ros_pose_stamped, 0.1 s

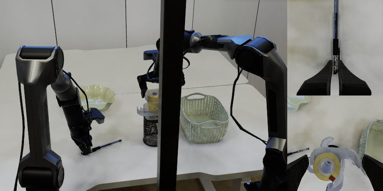R 341 -36 195, 39 7 -92, 14 -99 -2, 99. L 287 216 16, 8 -16 -98, -91 -40 -1, 10. Camera -709 145 737, 88 -11 -47, -12 -99 0
right_pose: {position: {x: 0.3408, y: -0.0361, z: 0.1946}, orientation: {x: -0.976, y: -0.068, z: -0.203, w: 0.023}}
right_gripper: {position: 0.0991}
left_pose: {position: {x: 0.2868, y: 0.2163, z: 0.0160}, orientation: {x: 0.834, y: -0.544, z: 0.079, w: 0.045}}
left_gripper: {position: 0.0096}

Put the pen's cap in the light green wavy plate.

right_pose: {position: {x: 0.3388, y: -0.0363, z: 0.2046}, orientation: {x: -0.976, y: -0.068, z: -0.205, w: 0.024}}
right_gripper: {position: 0.0996}
left_pose: {position: {x: 0.2865, y: 0.2160, z: 0.0274}, orientation: {x: 0.835, y: -0.542, z: 0.079, w: 0.047}}
left_gripper: {position: 0.0000}
